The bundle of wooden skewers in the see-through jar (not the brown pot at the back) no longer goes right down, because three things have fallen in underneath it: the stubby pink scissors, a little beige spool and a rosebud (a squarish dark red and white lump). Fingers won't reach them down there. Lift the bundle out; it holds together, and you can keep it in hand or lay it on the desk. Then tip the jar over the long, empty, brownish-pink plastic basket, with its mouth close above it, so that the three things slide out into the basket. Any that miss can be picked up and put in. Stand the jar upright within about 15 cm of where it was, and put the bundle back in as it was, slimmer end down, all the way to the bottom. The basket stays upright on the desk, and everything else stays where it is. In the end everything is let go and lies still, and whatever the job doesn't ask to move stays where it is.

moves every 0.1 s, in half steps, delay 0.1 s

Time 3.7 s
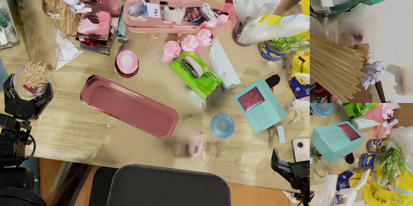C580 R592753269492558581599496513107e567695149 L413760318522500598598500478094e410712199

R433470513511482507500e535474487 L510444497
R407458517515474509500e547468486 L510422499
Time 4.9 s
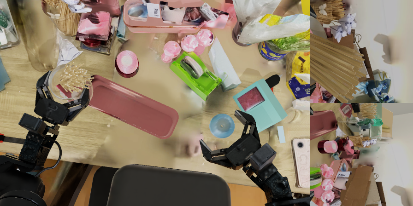C580 R531727281436522574576502565107e580699157 L449734310539501592592500461094e404701186

R384460527521468510500 L603492482502514498490
R384458527521468510500 L597490482502514498490
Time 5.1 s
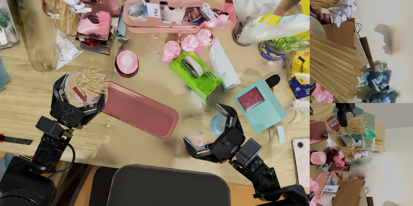C580 R519723283427515567568501574107e580704163 L460735308544501590590500456094e407703185

R390460527519470513500 L571492488502510498490
R396460526519472513500 L550492492502506498490
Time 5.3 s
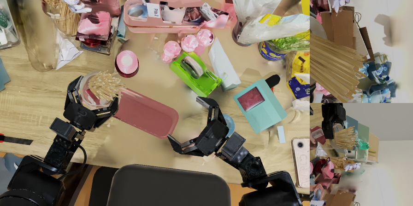C580 R508720285420508559559498581107e579710171 L468735306548501588588500452094e409705186

R423470520515478509500 L522492498
R449478514510486505500 L510492501
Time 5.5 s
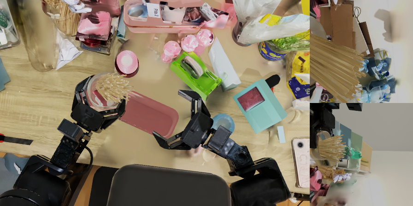C580 R499717287414502552552495585107e577714178 L472735305549501587587500451094e410706186

R475488508504494502500 L502492504
R490494503 L502492502
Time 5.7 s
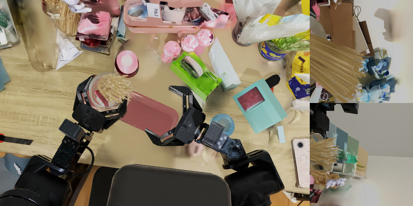C580 R495715288413499549548494587107e575716182 L473734305550501587587500450094e410706186

L500494502
L500494502
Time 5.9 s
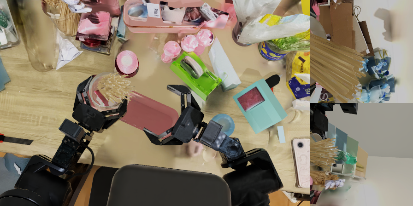C580 R494715289412499548548494587107e575716182 L473734305550501587587500450094e410706186

L500494502
L500494502
hold
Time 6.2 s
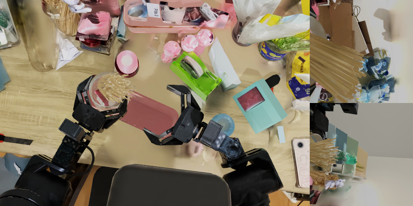C580 R494715289412499548548494587107e575716182 L473734305550501587587500450094e410706186

hold
hold
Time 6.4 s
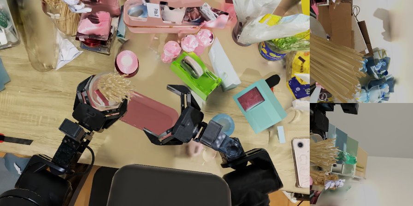C580 R494715289412499548548494587107e575716182 L473734305550501587587500450094e410706186

R490500505
R481502512
R464504521
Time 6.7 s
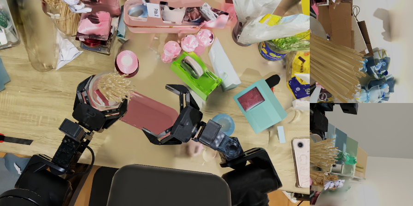C580 R493714289412499548548494588107e574717183 L473734305550501587587500450094e410706186

R450506530
R440502533500500500500e486516555
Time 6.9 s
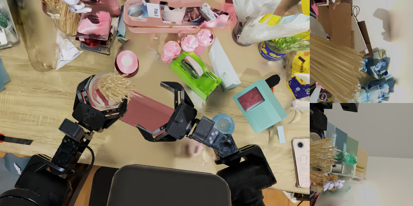C580 R489715291412499548548494588107e572718186 L473734306550500587587500450094e410706186

R441500535e493514561
R446500528
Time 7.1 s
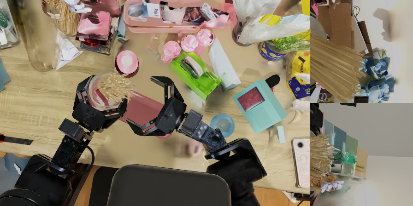C580 R483715295413499549549494587107e570720191 L473734306550500587587500450094e410706186

R454500526
R467498519500500498460
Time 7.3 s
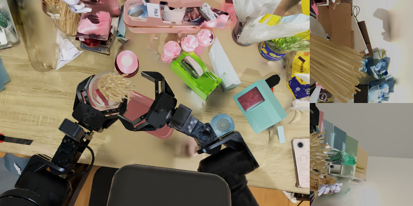C580 R478716297412499548548494588107e568721196 L473734306549500587587500451094e410706186

R477500514500500498460e513502535
R489500507500500500460e520498527
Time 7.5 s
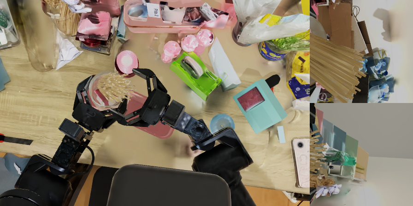C580 R475715299412499548548494587090e567721198 L473734306549500587587500451094e410706186

R498504502500498498463
R502504500500500500474
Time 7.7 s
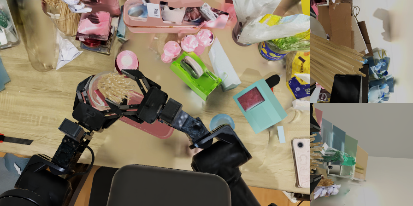C580 R474715300412499548548494588070e569721201 L473734306549500587587500451094e410706186

R502504500500500500474
R502504500500500498474
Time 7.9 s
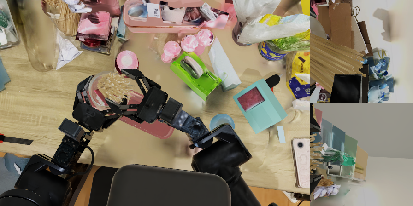C580 R474715300412499548548494588070e569721201 L473733306549500587587500451094e410706186

R502504500
R502504500
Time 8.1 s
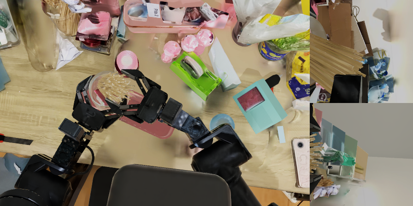C580 R474715300412499548548494588070e569721201 L473733306549500587587500451094e410706186

hold
hold
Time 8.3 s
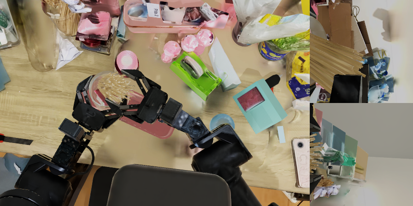C580 R474715299412500548548494588070e569721201 L473733306550500587587500450094e410706186

R504490496
R506476494
R509444485
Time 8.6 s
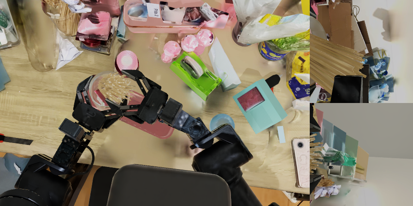C580 R474714299412501548548494588070e569721201 L473733306550500587587500450094e410706186

R512416479e527494506
R522406476500498498490e535492515
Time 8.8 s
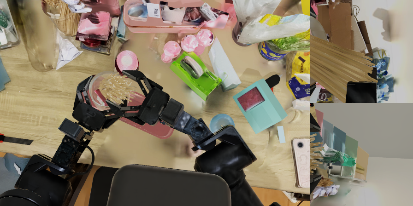C580 R475709298412502548548494588070e571721201 L473733306550500587587500450094e410706186

R530414478497496492490 L500502500502500502490
R555432488490492479490 L498500500507500513490
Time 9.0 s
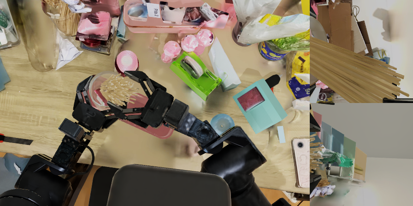C580 R478702295412505547547495588070e574720202 L473733306550500587587501450094e410706186

R576450494483488465490 L496500502512502523490
R591460505483488457490 L491496507521502536490
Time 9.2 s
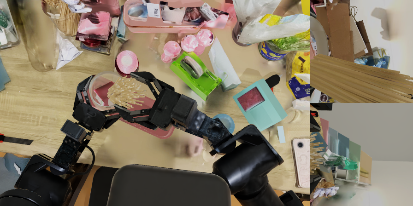C580 R483698293411517542543498590070e577719208 L473733306550500587587507450094e409706187

R593458511483486457490 L489494509528502546490
R571464514490490469490 L487496509530502552490
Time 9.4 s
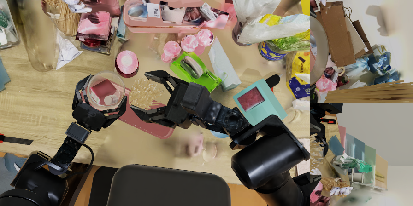C580 R492697292413535534537501593070e581717220 L472733306550500587584524451094e408705187

R550466518498496480490 L485500509530502554490
R520482504499496490490 L483508511532502552490
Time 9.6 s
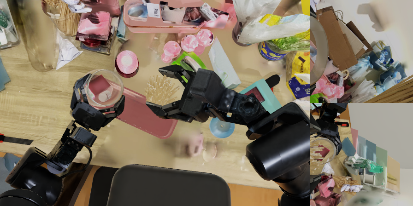C580 R499694293416545531535501594070e584713231 L471733307551500586577544454094e406705189

R506488504e516484521 L481514512532502552490
R498494500e515490507 L481520512528500550490
